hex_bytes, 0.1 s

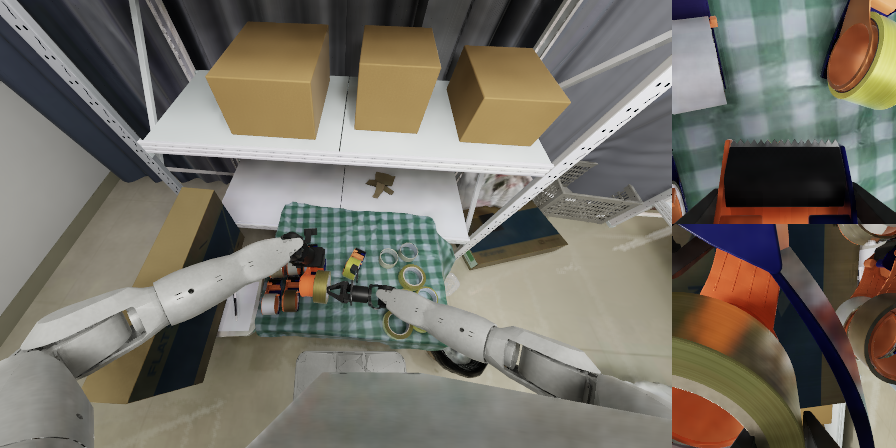R -34 826 209, -99 7 13, 7 100 -3, 19. L -79 798 307, 26 96 13, 96 -25 -11, 57. Base. Camera 1007, -1 86 51, 100 1 0

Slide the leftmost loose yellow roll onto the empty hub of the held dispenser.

8007F17F87707FA80BFFF7FC7FE8038008008008E0800800800
